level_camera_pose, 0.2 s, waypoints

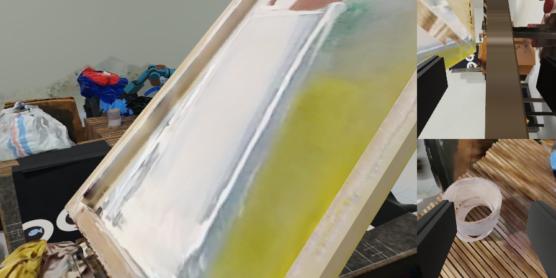R -587 602 2485, -72 69 12, 29 14 95, 46. L 401 660 1593, -51 0 -86, 0 100 0, 62. Camera 1394, 0 34 94, 100 0 0
R353651871428569512529514595046 L600665648449500414500600500062

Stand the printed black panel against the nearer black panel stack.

R353651871429569511528514595047 L600665648449500414500600500072
